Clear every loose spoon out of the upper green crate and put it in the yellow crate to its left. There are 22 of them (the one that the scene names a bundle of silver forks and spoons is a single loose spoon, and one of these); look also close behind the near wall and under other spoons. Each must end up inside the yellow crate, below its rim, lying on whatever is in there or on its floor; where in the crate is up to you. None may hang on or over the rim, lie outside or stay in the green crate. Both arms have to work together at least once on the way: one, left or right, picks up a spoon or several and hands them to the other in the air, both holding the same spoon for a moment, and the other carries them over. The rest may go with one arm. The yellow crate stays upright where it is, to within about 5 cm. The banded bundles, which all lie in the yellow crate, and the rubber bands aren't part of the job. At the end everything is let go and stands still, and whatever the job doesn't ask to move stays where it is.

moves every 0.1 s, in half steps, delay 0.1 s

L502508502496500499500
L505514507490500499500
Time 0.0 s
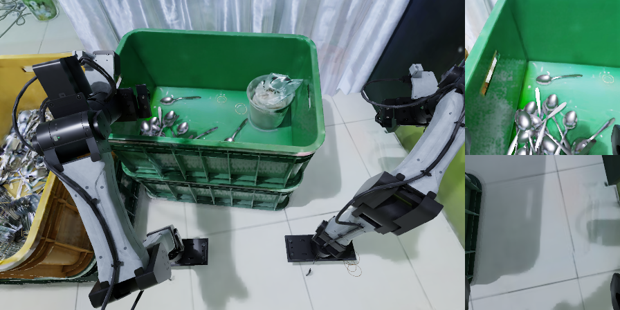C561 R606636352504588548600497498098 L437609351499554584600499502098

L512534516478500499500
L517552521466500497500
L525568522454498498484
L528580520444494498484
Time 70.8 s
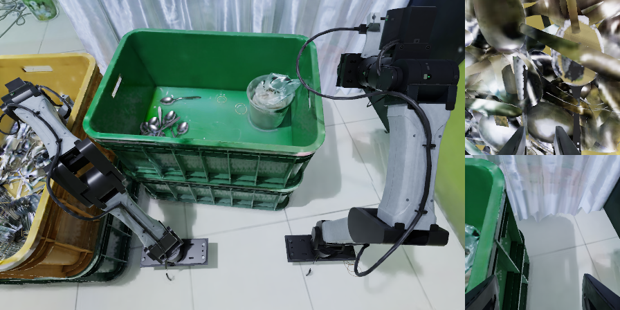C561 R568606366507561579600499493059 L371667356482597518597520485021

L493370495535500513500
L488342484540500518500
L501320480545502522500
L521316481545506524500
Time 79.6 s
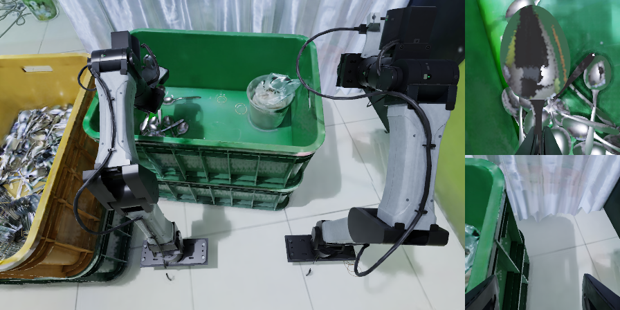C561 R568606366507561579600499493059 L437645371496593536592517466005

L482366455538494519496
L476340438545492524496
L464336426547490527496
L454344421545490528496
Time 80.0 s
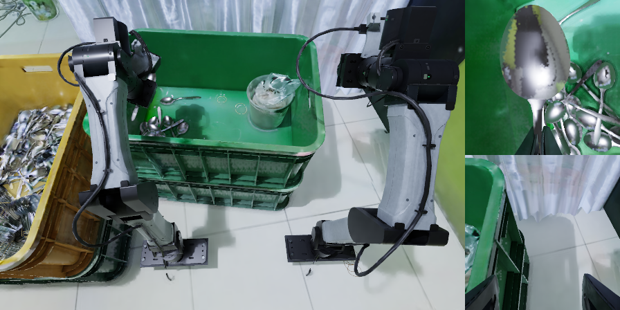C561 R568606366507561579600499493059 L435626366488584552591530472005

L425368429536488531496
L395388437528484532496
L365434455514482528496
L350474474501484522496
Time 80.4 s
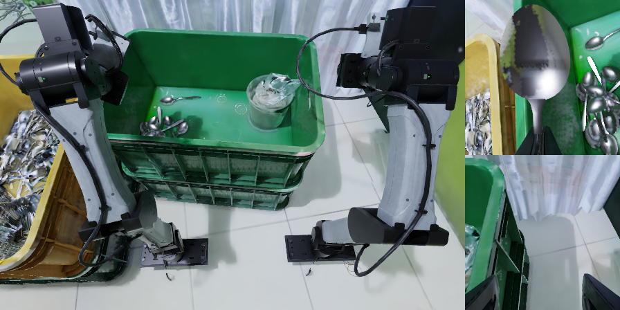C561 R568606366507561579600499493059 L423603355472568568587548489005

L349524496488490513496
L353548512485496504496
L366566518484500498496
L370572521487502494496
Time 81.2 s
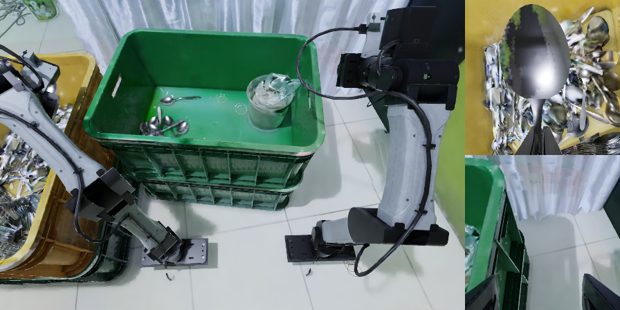C561 R568606366507561579600499493059 L378623351465581547590543493005

L446640523478498481496
L465646523474498480496
L485636518474496484496
L496624518475496489496
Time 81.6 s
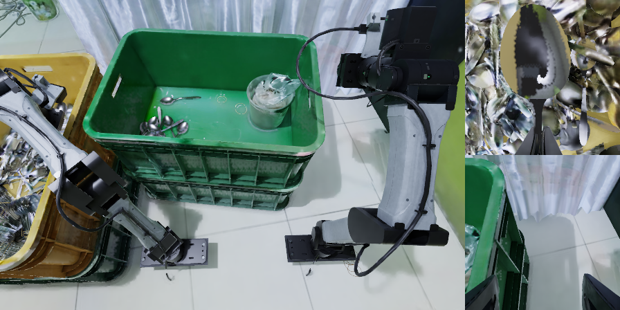C561 R568606366507561579600499493059 L371647354476591533595529489005

L504604515479496491496
L502586512481494493496
L497564508486492496496
L496552501488492496496
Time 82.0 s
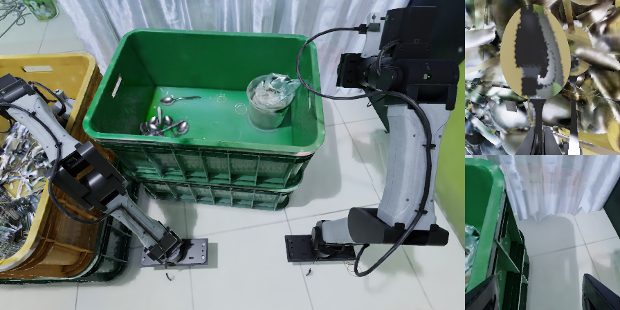C561 R568606366507561579600499493059 L372664355483596520597520485005

L498534500492494499496
L498522500496496499496
L500516500
L500514500
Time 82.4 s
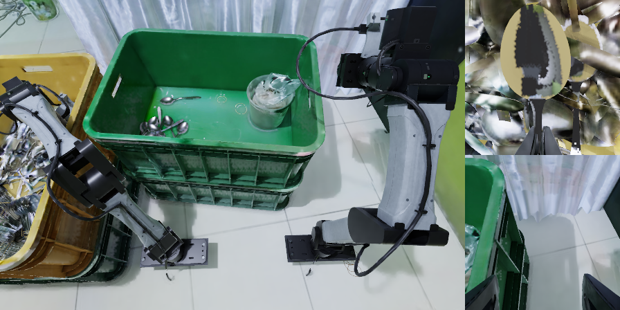C561 R568606366507561579600499493059 L371666355483597518597520486005

L500514500
L500514500
L502512498
L502510500
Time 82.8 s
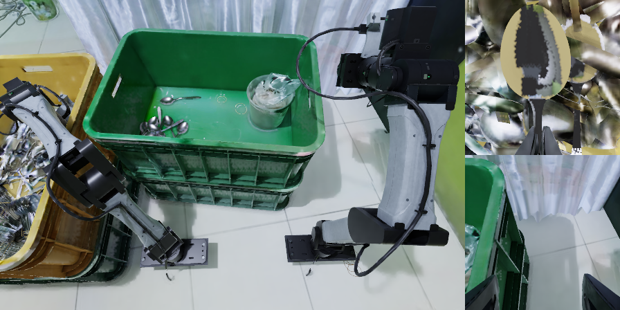C561 R568606366507561579600499493059 L371667355483597518597519486005

hold
hold
hold
hold
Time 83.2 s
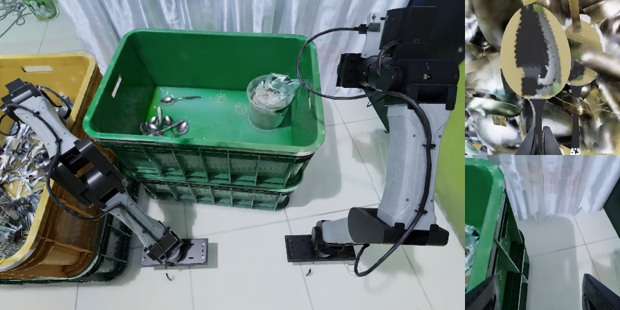C561 R568606366507561579600499493059 L372668355483597517597519487005

hold
L500500498500500500518
L500500498500500500518
L500500498500500500513
hold
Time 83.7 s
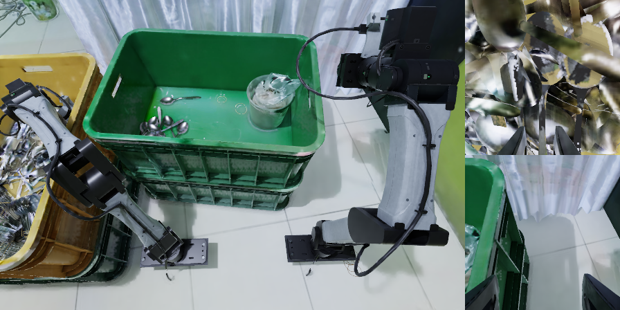C561 R568606366507561579600499493059 L372668355483597517597519487021

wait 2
L498484500504502501500
L498470500510504503500
L496436501519508507500
L493402505529514510500
L487354506542520520500
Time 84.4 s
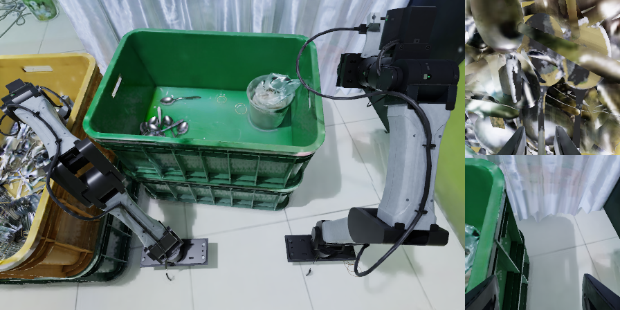C561 R568606366507561579600499493059 L371668356484597519597519486021

L485318504549526527500
L507304509550532531500
L528306516546536530500
L565328525541540528500
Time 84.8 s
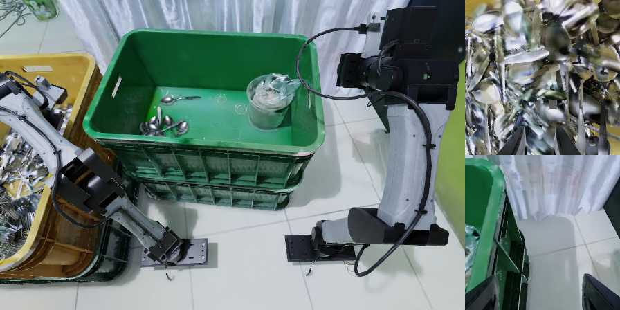C561 R568606366507561579600499493059 L367644358474587541592535483021

L591344530535540527500
L621370532527540524500
L642376539525542524500
L652394539521542523500
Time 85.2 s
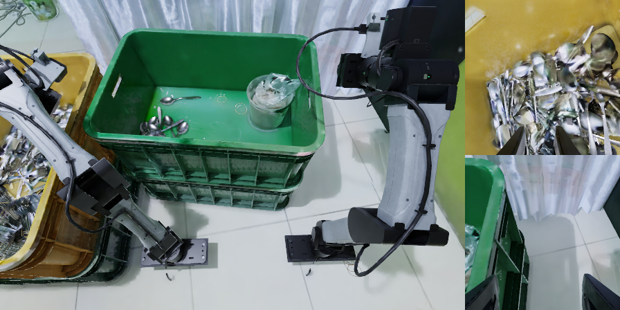C561 R568606366507561579600499493059 L378624364472576559583550474021

L651410535519540523500
L650440537513540522500
L644464538509538521500
L631498548505538521500
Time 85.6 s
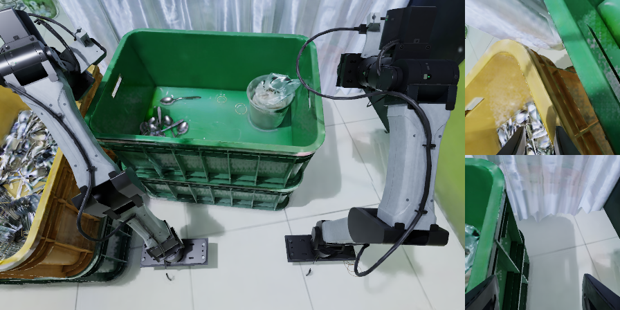C561 R568606366507561579600499493059 L405614372482570569570559459021

L618520556503536521500
L601544562501536522500
L590552567501536522500
L580560565503534523500
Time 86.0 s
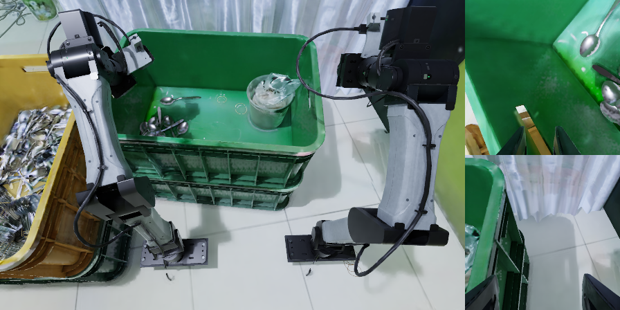C561 R568606366507561579600499493059 L427624381494574567555558440021

L574564566505534523500
L568574566505534523500
L562576567505536521500
L550576561504532519500
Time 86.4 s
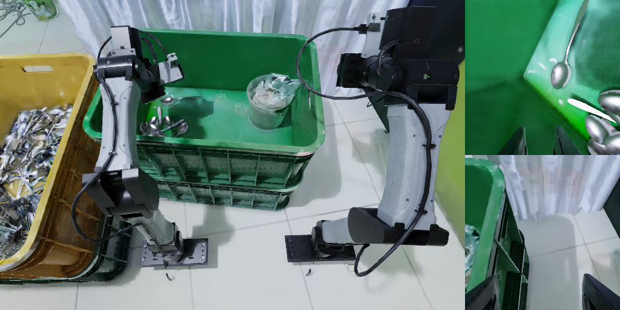C561 R568606366507561579600499493059 L441641388500579562538557427021

L541578558504530519500
L528568544504526517500
L518554535504524515500
L510532530507520511500
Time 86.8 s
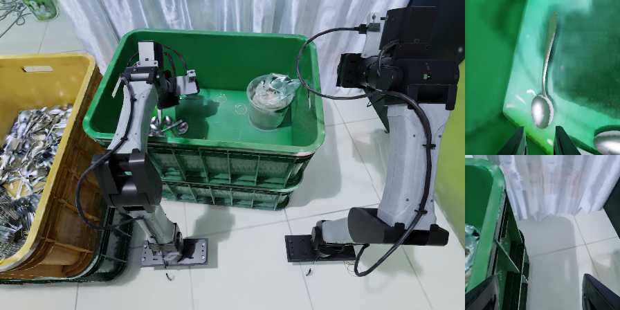C561 R568606366507561579600499493059 L448657394503582557523555420021

L507520525509516509500
L506506519507512505500
L506496515508508503500
L506490513508506503500
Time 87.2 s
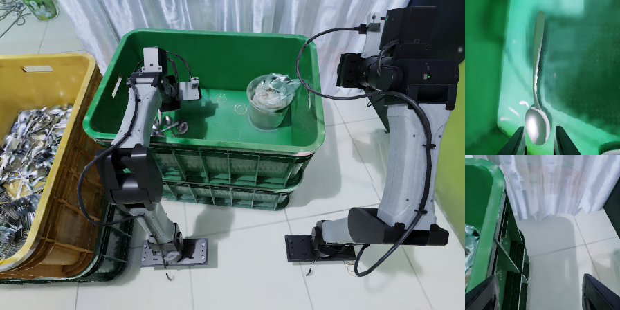C561 R568606366507561579600499493059 L448662396503582557516556419021

L505490511506506501500
L505492509506506501500
L505492509506504501500
L505492507
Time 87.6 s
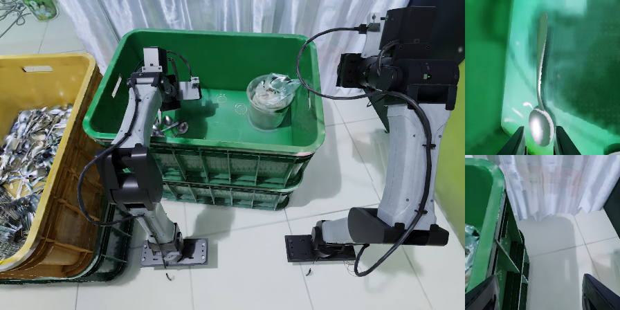C561 R568606366507561579600499493059 L448661397503581558515557419021

L503496505
L504498501
hold
L502498498
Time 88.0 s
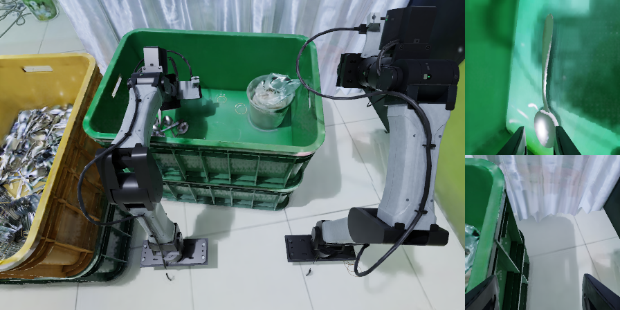C561 R568606366507561579600499493059 L448661398503580559514559420021

L502496498
L502496498
L500496498
hold
L500496498
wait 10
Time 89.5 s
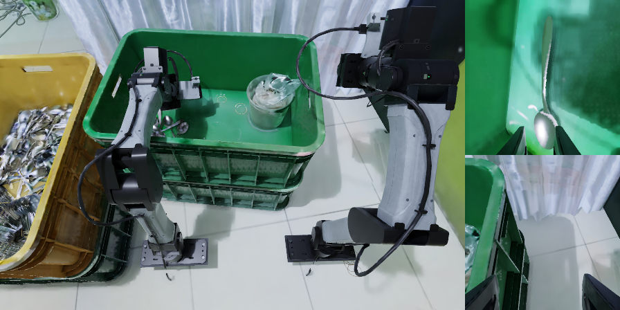C561 R568606366507561579600499493059 L449661397504580560513559420021

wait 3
L500518514494500499500
L498534526492500501500
L501554540488500500500
L500570548484500500500
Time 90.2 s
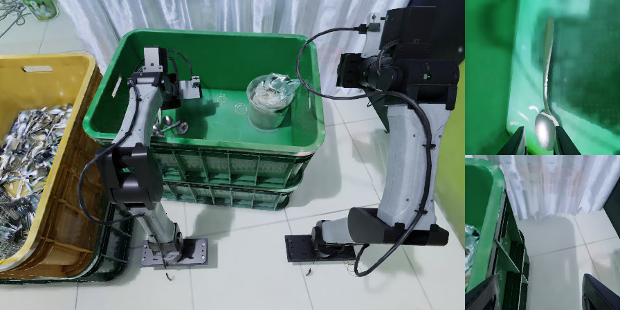C561 R568606366507561579600499493059 L449662399504581559513558420021

L500566542486500500500
L498554532488500500500
L499538524492500501500
L498532526494500501500
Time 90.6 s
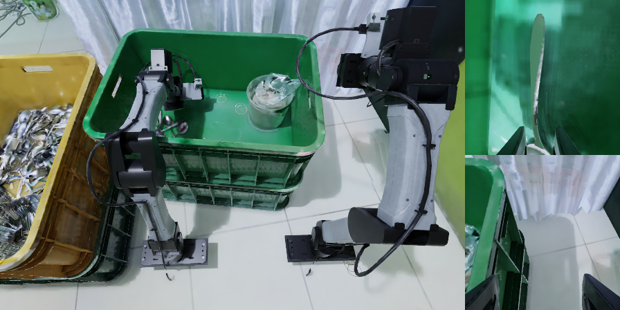C561 R568606366507561579600499493059 L449671403504585553513552416021

L499532522494500501500
L498532518492500501500
L498528512494500501495
L499524510494500501495
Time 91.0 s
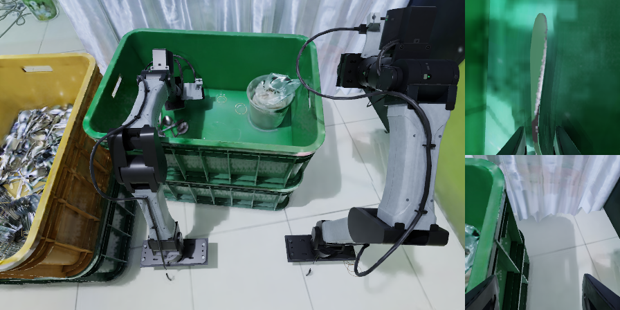C561 R568606366507561579600499493059 L449674405504585552513551415021

L499526508494500501490
L499526508494500501492
L499528508494500501492
L499528508494500501500
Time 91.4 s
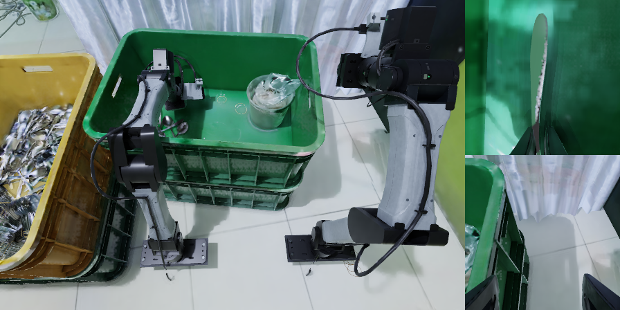C561 R568606366507561579600499493059 L449674405504586551513551415008

L497526508494500501494
L497524506494500501500
L497508504498500500500
L498492500500500500500
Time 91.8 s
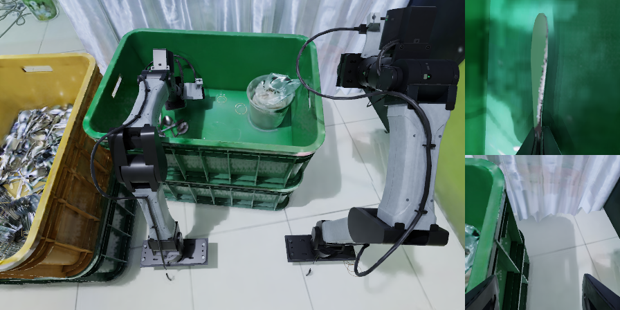C561 R568606366507561579600499493059 L449674406504585552513551415004

L499474494504500501500
L497456490508500501497
L498426488516500500497
L498404486522500501497
L497400490524500501497
L499404496522500501497
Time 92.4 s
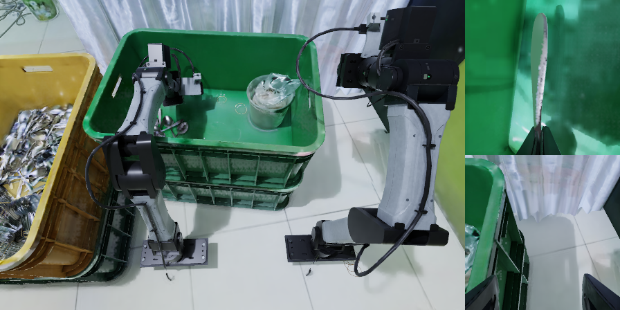C561 R568606366507561579600499493059 L449663404504580559513558420004

L497422504518500500497
L497432508518500500497
L497448506514500500497
L497456506512500500497
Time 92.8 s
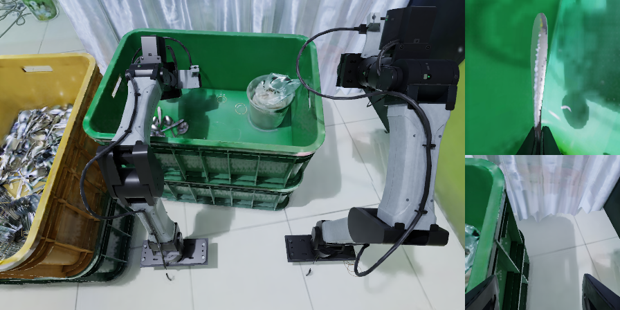C561 R568606366507561579600499493059 L449652403504575566513565425004

L497466508510500501497
L497472510508500501497
L497474510508500501497
L499474510508500501497
L497474508508500501497
L497474508506500501497
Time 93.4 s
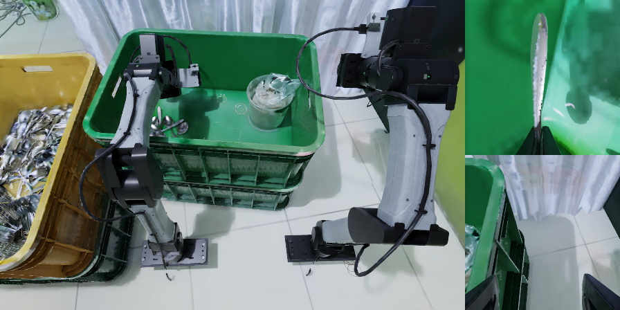C561 R568606366507561579600499493059 L449650403504574567513566426004

L497478508506500501497
L497486506
hold
L498506500
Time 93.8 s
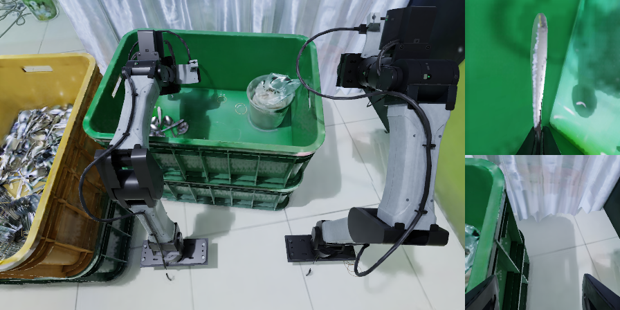C561 R568606366507561579600499493059 L449647404504572570513569429004

L500506500
L500506500
L500504500
L498504500
L500504500
L500504500
L500504500
L500504500
L500504500
L500504500
L498504500
L498504500
L500504500
L500504500
L500504500
L496490497500496498497
L493476493503494496497
L482442483507486493497
L475408474512478489497
L453370457516468486497
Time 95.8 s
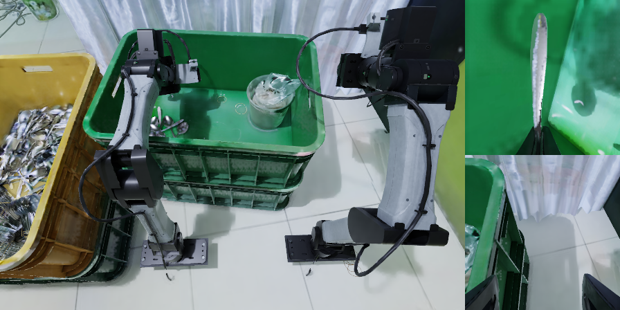C561 R568606366507561579600499493059 L449645403504572569515568428004

L434348439520460485497
L412348421519456482497
L401362410517454480497
L385394410511454477497
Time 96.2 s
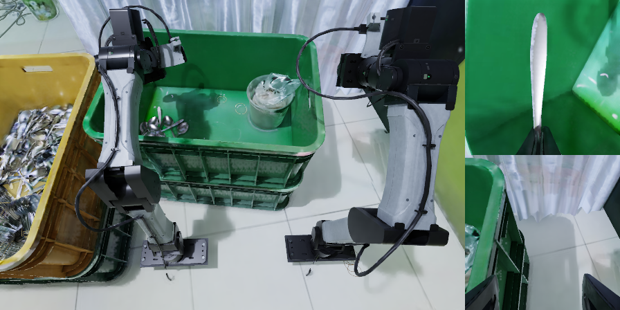C561 R568606366507561579600499493059 L437619395494562578533575443004

L375424410507454477497
L366458417503458474497
L365478423502462472497
L364500431500466472497
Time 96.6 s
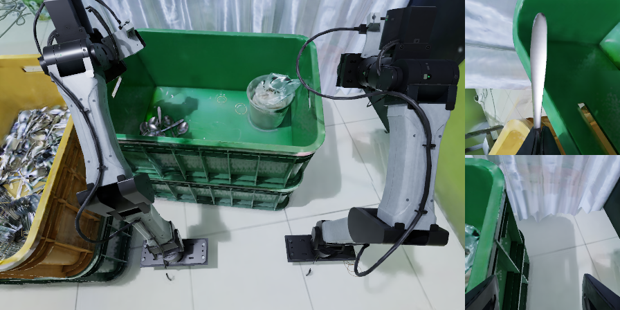C561 R568606366507561579600499493059 L416609383481560578551574456004

L367512440500470470497
L371544452495474465497
L372566459493476463497
L387590458489478460497
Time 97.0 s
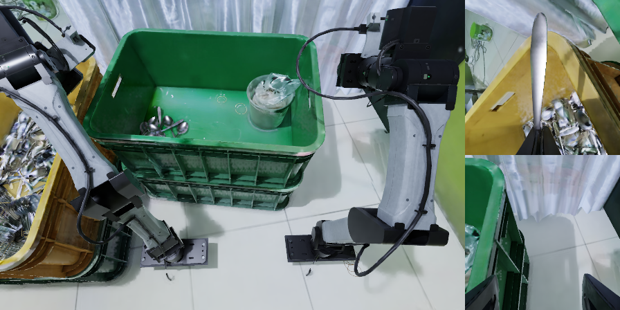C561 R568606366507561579600499493059 L388612371472564571569565469004

L397600458490478458497
L423622457486482456497
L441642460480484453497
L475660464476486452497
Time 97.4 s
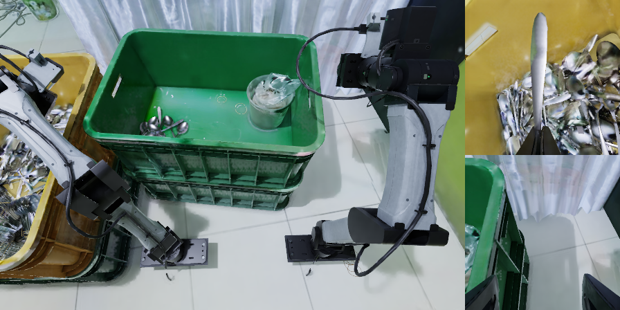C561 R568606366507561579600499493059 L373627362475574563582550474004

L496660469476488456497
L515648476477490463497
L519622482481490473497
L512590489486492484497
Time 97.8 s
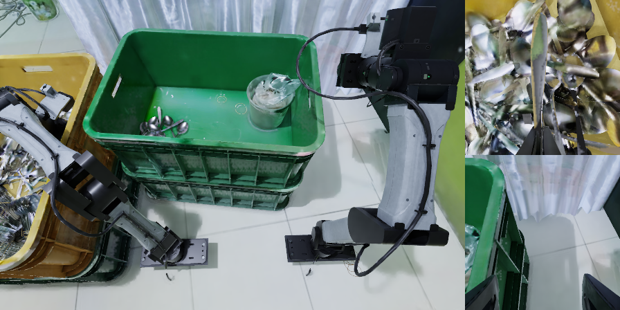C561 R568606366507561579600499493059 L373654356492588547593523472004

L509574493489492490497
L504548499492494497497
L504538501494494497497
L502518502
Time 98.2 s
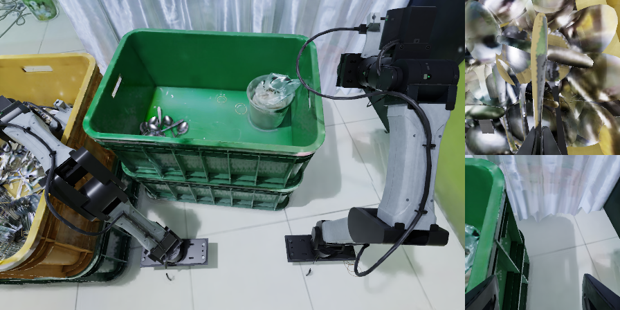C561 R568606366507561579600499493059 L375667354497591541595515473004

L502512500
L504508499
L504508499
L506508499
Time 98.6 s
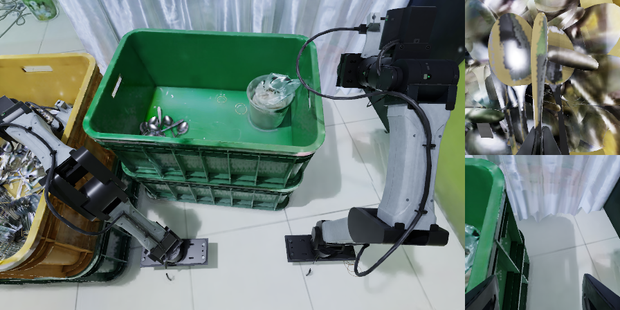C561 R568606366507561579600499493059 L375668355496591541595516474004

L506508499
L506508499
L506506499
L506506499
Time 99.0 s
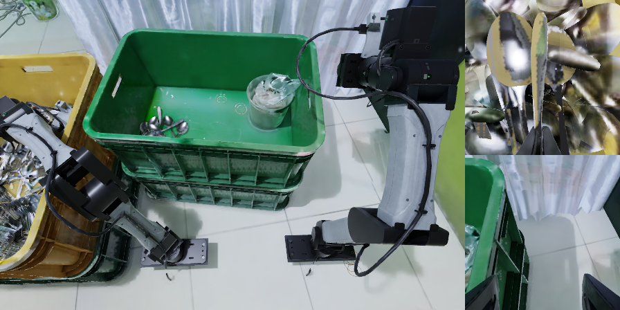C561 R568606366507561579600499493059 L375668355495591541595516475004

L506506499
L504506499
L504506499
L504506499
L504504501
L504504501
L504504501498502498519
L502504500498502498519
L502504500498500498514
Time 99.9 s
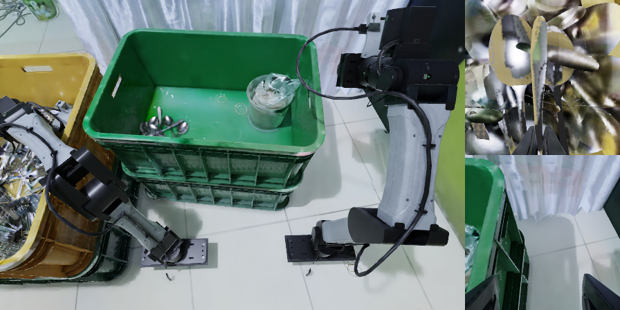C561 R568606366507561579600499493059 L375668355496592540596515475014

L496496501
L494492501
L494490501
L494476501505500505500
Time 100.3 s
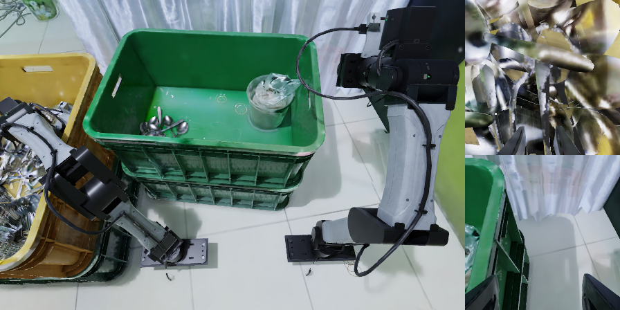C561 R568606366507561579600499493059 L376670355498592539596513474021

L494462503507500505500
L492428503513498508500
L491398505519498509500
L484364500525496511500
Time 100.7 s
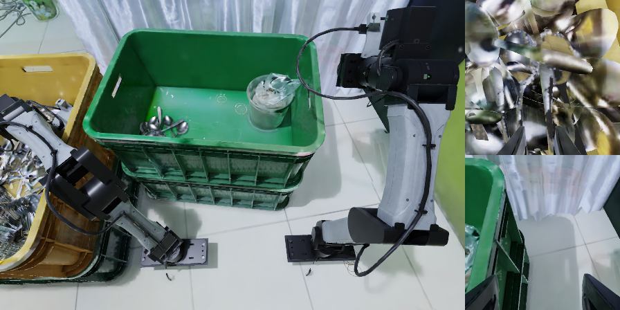C561 R568606366507561579600499493059 L375663356496591542595517475021

L481344491529494512500
L494334487528494514500
L512342485526494514500
L548364486521496509500
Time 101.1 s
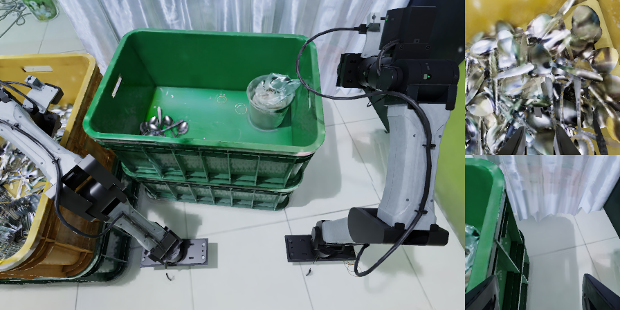C561 R568606366507561579600499493059 L372639356485582555593530480021

L571376485519496507500
L603394486513498506500
L629394487513500508500
L653414484507502507500
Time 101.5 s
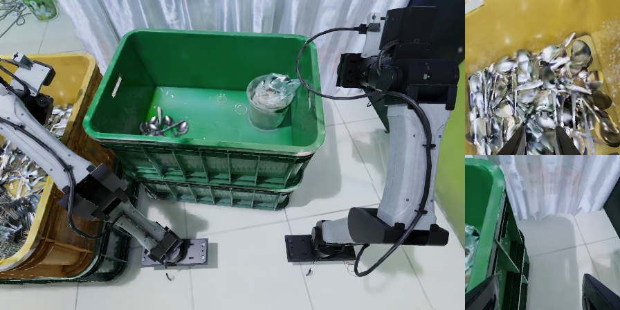C561 R568606366507561579600499493059 L382621356482576562592535484021

L656434481503500506500
L650476484492498501500
L639512491484498498500
L617554500475496495500
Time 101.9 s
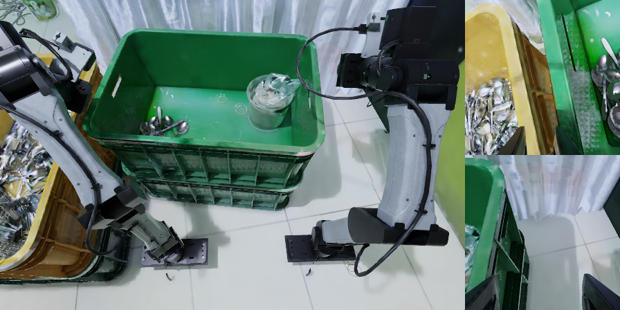C561 R568606366507561579600499493059 L411612356487575564590536476021

L602580506469494494500
L584596507466492495500
L573600512468492498500
L561602512472492500500
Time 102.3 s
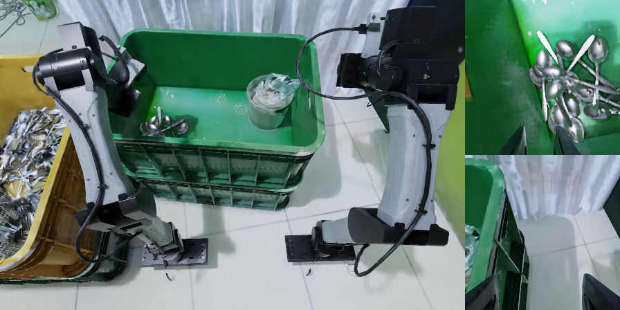C561 R568606366507561579600499493059 L433628357497589546590522463021

L557600514476494501500
L543594512480494501500
L533588512484496502500
L516574514488496502500
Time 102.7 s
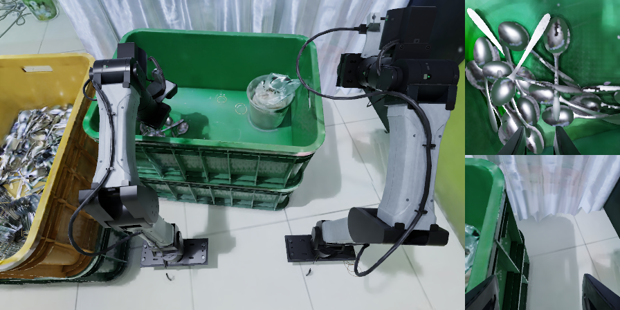C561 R568606366507561579600499493059 L445647356501597525590510457021

L508568515489498505500
L502550516493498505500
L498536514497498504500
L494518513
